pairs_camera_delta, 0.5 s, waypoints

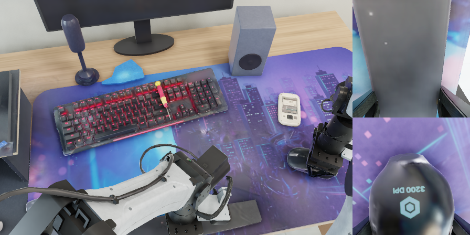R 345 111 813, -2 58 81, -40 74 -54, 63. L 11 238 728, -2 58 81, 18 80 -57, 57. Camera 751, 0 -57 -82

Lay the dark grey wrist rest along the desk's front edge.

R: position x=+1 y=-2 z=-2 rotation rx=+0.3 ry=+0.3 rz=-0.3 grip=-7 | L: position x=+3 y=-5 z=-1 rotation rx=+0.9 ry=+0.2 rz=-0.7 grip=-7
